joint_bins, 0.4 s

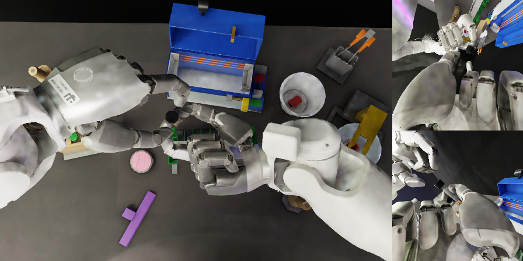R joints 45 -41 35 105 88 -36 -31, 410 53 330, 55 74 40, 78 -62 9, 11, tips -48 -78 195, -46 -94 195, -29 -70 100, -9 -76 95, 9 -85 85. L joints 124 -65 -25 119 -62 10 -2, 400 51 385, -5 -56 -82, 93 -34 17, 30, tips -47 77 194, -44 115 194, -23 78 97, -4 79 91, 17 85 83. Camera 302 11 866, 16 1 -99, 4 -100 -1

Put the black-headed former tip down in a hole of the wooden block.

128 128 128 128 128 128 128 0 128 128 128 128 128 128 128 128 128 128 128 128 128 128 128 121 143 127 98 112 139 183 82 128 128 128 128 128 128 128 128 128 128 128 128 128 128 128
